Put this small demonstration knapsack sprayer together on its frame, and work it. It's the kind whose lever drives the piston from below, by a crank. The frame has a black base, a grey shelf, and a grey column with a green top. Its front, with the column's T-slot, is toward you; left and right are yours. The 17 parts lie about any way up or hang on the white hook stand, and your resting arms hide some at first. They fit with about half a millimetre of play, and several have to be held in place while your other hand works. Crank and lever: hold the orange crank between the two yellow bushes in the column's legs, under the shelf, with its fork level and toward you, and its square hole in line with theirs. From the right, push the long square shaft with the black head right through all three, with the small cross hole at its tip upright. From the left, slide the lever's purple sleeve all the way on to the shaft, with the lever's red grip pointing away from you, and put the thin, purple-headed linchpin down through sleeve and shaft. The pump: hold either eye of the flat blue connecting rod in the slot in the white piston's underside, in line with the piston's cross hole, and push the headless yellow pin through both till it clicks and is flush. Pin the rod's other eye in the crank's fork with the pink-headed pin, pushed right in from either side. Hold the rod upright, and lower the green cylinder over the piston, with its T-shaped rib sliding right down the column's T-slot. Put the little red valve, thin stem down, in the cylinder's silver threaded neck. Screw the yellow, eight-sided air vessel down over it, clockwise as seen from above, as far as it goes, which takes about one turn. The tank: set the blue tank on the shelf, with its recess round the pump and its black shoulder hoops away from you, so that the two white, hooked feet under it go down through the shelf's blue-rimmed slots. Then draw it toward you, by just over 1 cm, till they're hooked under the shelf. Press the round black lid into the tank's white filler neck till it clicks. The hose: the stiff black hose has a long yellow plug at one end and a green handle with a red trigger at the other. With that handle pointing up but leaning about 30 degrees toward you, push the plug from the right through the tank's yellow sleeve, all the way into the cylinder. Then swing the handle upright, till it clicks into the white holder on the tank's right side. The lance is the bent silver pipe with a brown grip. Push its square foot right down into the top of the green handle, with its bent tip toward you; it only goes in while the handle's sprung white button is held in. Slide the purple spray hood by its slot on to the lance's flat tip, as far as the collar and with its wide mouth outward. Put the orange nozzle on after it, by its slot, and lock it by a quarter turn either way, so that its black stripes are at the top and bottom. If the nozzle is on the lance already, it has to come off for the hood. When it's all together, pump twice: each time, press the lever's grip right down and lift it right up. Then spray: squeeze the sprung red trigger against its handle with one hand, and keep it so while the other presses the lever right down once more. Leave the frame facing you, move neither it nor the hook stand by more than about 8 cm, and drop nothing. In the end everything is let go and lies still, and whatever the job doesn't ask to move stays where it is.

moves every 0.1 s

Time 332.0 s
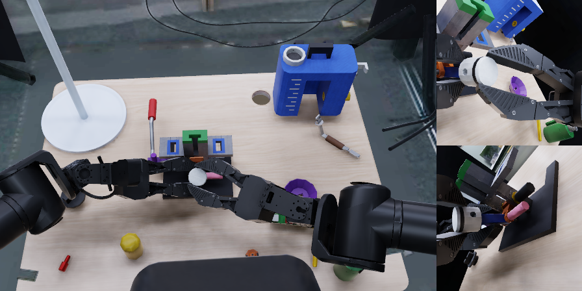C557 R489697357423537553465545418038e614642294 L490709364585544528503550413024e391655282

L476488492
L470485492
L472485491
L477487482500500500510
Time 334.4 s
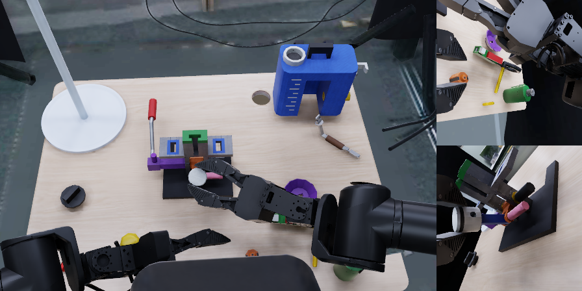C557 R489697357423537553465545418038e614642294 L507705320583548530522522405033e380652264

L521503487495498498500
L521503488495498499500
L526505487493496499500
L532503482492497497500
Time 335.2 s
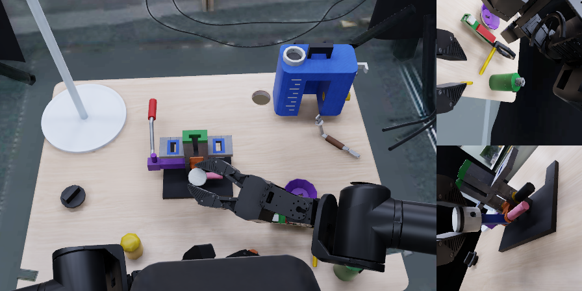C557 R489697357423537553465545418038e614642294 L525708311582549529530506405033e390665268

L513501493497499499500
L510502495497498499500
L507503496
L506502496498499500500
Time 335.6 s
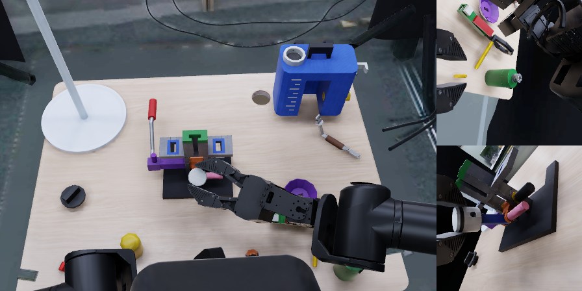C557 R489697357423537553465545418038e614642294 L528708309582549529532503405033e393668268

L506502497
L507502496498499500500
L507502496
L504502498
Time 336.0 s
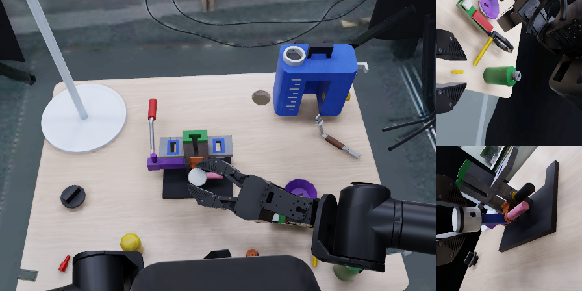C557 R489697357423537553465545418038e614642294 L531708308582550529533501406033e396670269

L501501499
hold
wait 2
L508508502499499500500
L514514505
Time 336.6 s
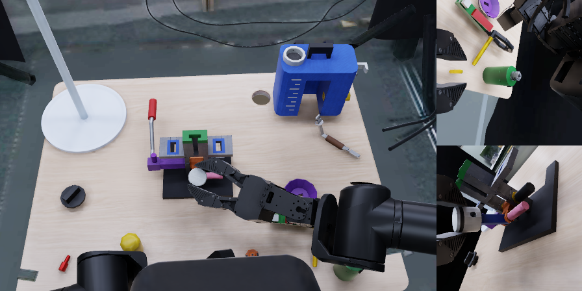C557 R489697357423537553465545418038e614642294 L533710309582550529534501406033e398672269

L514515505
L511512504
L510509503
L509508502
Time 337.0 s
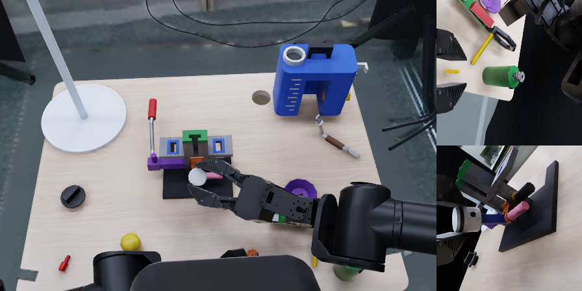C557 R489697357423537553465545418038e614642294 L538714310581550530534501406033e402675271

L507506502
L505504501
L505503502
L506504502
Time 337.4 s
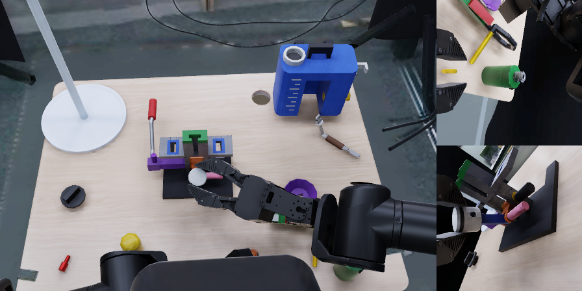C557 R489697357423537553465545418038e614642294 L540716311581550530534500406033e404676271

L506504502
L505504502
L503502501499500500467
L501500501499500500467
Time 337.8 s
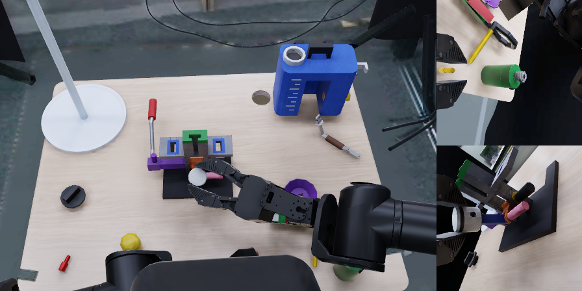C557 R489697357423537553465545418038e614642294 L541717311581550529534500406016e406677272

L500500501500500500476
L500499501501500500494
L500500501501500500494
L500500501500500500494
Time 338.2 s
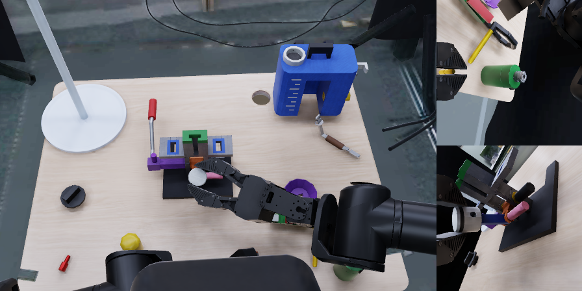C557 R489697357423537553465545418038e614642294 L541717311581550529534500406007e406677272

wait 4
L500484501
L500468500
L495458505499497496494
L488460508496494493494
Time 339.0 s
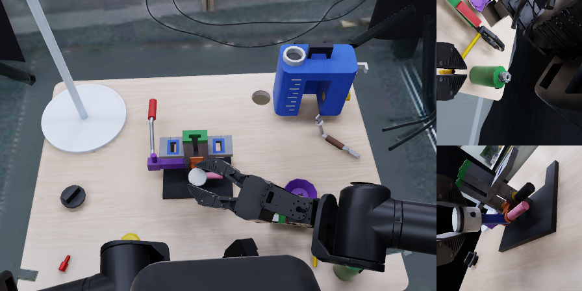C557 R489697357423537553465545418038e614642294 L541707311582550529535497406007e405676273

L479477511491489489494
L475489512488486486494e478501462
L470502510486486486494
L471501510486486485494
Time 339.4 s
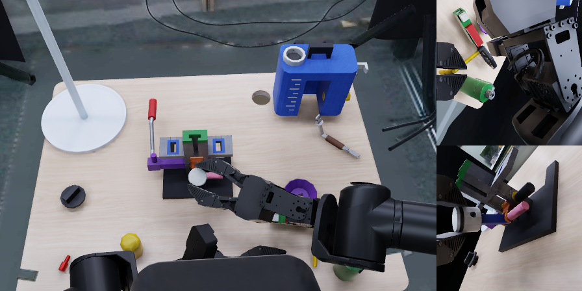C557 R489697357423537553465545418038e614642294 L530701316585537538549473417007e396675260

L470502512486486486494
L471501511487486486494
L470501511487485486494
L471502510486486486494
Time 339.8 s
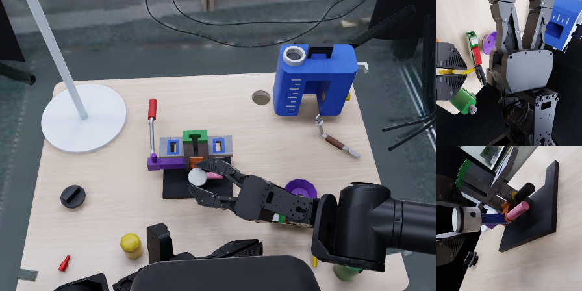C557 R489697357423537553465545418038e614642294 L518700321583528549556447436007e391672248

L471502510486486486494
L471501511487486486494e497498474
L471502510487486486494
L471501511487486485494
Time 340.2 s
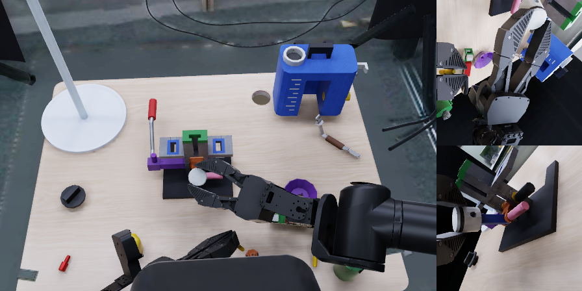C557 R489697357423537553465545418038e614642294 L507700326577521560552425459007e390671239

L471501510487486485494
L471501510487486486494
L471500510487486486494
L472498511487486486494
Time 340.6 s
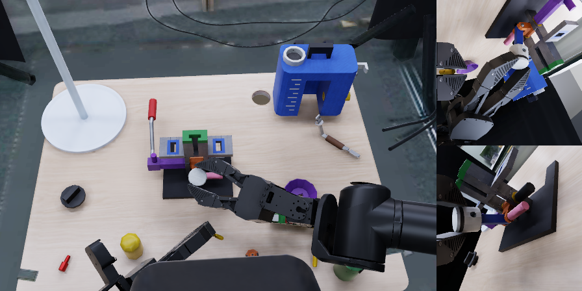C557 R489697357423537553465545418038e614642294 L495700330567518572540410485007e389670232

L472498510487487486494
L472498510487487485494
L472498511487486485494e503499483
L472497511488486486494e505501483
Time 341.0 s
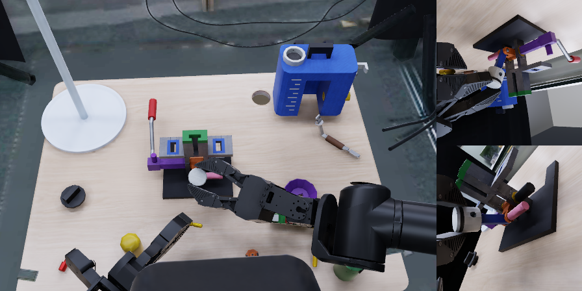C557 R489697357423537553465545418038e614642294 L484700335556519580520402509007e390669227

L471497518488486486494
L470498524487486485494
L477496540492490490494
L485496553496494495494
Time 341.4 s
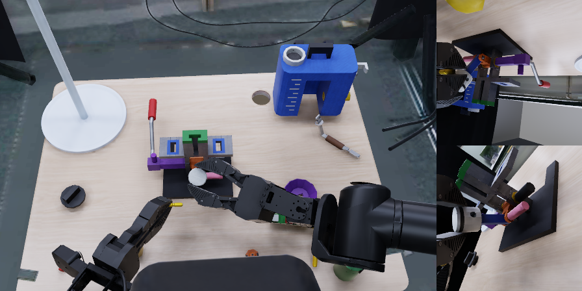C557 R489697357423537553465545418038e614642294 L474700346547524585500404527007e393672227

L496499550500497498494
L505504538e522522520
L507507517e515513509
L501502506
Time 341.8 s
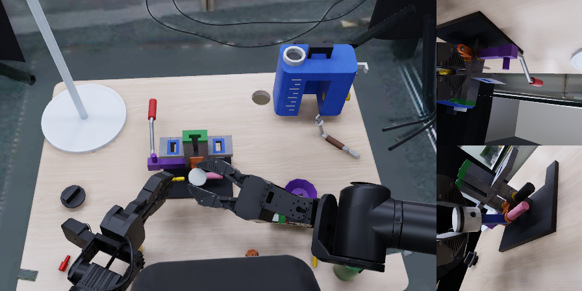C557 R489697357423537553465545418038e614642294 L475702358546523586498404527007e399679234

hold
hold
hold
R499500500500501499490 L501500502500500502494
R497501501501502499490 L503500502500501503494
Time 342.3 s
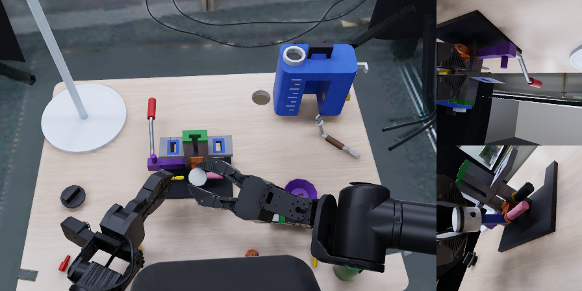C557 R489697357424537554464546418038e614642294 L475701359545524586500404526007e399679234

R497500501 L506500501
R498501499 L507501500
R499501499 L509501499
R499501499 L509500500
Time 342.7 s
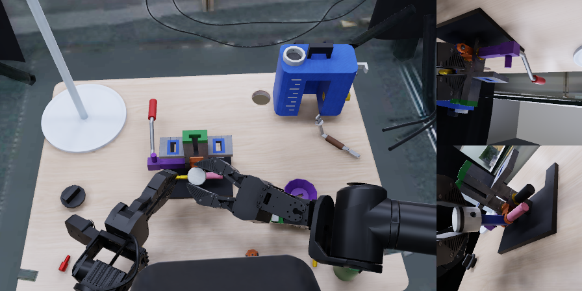C557 R489697357425537555464546419038e614642295 L477701360545524586501403526007e400680235

R499501499 L506500500
R499500499 L507501499
R499500499 L508501499
L507501499
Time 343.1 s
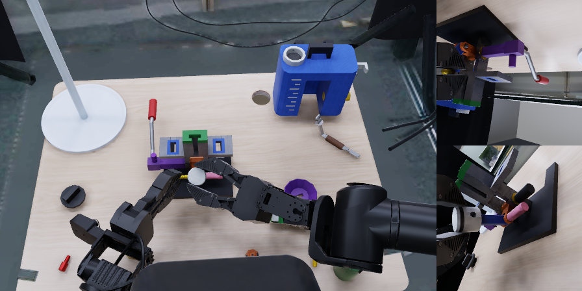C557 R489697357425537555464546419038e614642295 L479701360545524586501403526007e402681236

L507501499
L508501499
L507501499
L504501499
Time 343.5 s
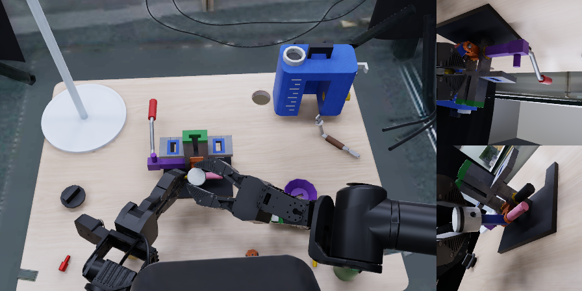C557 R489697357425537554464546419038e614642295 L482701360546524586501403526007e404682236

L502501499
hold
hold
L501500499499500500514
L501500499500500500507
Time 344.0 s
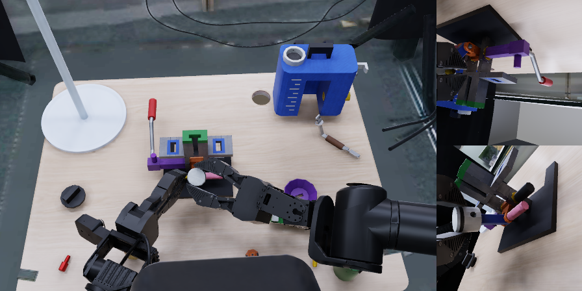C557 R489697357425537554464546419038e614642295 L482702360546524586501404527008e404682236

L501500500500500500505
hold
hold
hold
L496500499
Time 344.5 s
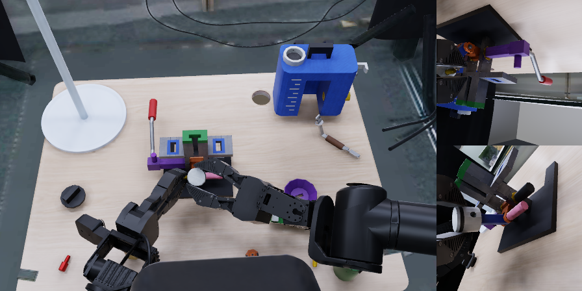C557 R489697357425537554464546419038e614642295 L482702359546524586501404527014e404682236

L493500499
L491499500
L494499500
L494499499
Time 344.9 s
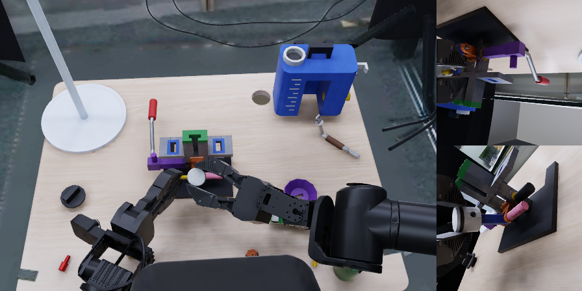C557 R489697357425537554464546419038e614642295 L480702359546525586501404527014e402681236

L493499497
L492498496
L495499497500500500486
L498499499500500499486
